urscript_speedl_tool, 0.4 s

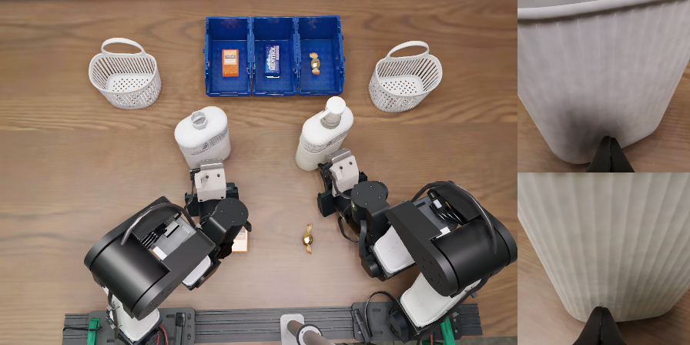R 140 877 278, -40 44 80, 89 -1 45, 0. L -92 871 273, -12 36 92, 99 0 13, 0. Camera 908, 1 96 29, 100 -1 0

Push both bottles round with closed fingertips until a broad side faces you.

speedl(in_tool([0.002, -0.003, 0.005, -0.06, 0.01, 0.00]), a=5) # right
rq_move(255) # right
speedl(in_tool([0.001, -0.004, 0.002, -0.03, 0.01, 0.01]), a=5) # left
rq_move(255) # left
